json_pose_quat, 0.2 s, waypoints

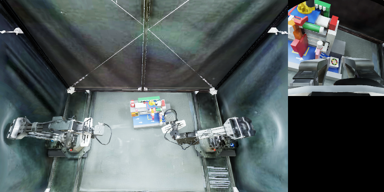R 137 -181 166, 78 7 -63, 27 -94 23, 23. L 3 283 253, 0 -30 -95, 100 -1 0, 0. Camera -204 28 1219, 43 -3 -90, -1 -100 3
{"right": {"position": [0.137, -0.181, 0.166], "rotation": [0.044, 0.885, 0.174, 0.430], "gripper": 0.023}, "left": {"position": [0.003, 0.283, 0.253], "rotation": [0.106, 0.702, 0.696, -0.107], "gripper": 0.000}}

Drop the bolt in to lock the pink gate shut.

{"right": {"position": [0.089, -0.227, 0.196], "rotation": [0.061, 0.891, 0.375, 0.249]}, "left": {"rotation": [0.105, 0.702, 0.696, -0.109]}}
